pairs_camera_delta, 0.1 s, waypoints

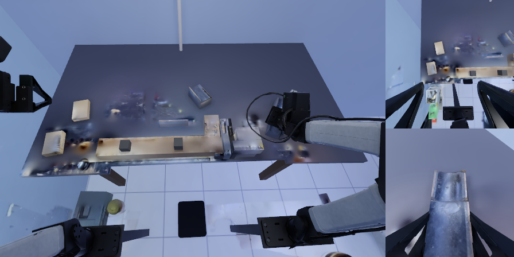R 347 -45 697, 28 -21 94, 91 37 -19, 62. L -362 -61 370, -5 0 100, 100 -1 5, 98. Camera 612, 2 -49 -87

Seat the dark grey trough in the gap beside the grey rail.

R: position x=+0 y=-2 z=+0 rotation rx=+0.0 ry=-0.7 rz=-1.2 grip=-41
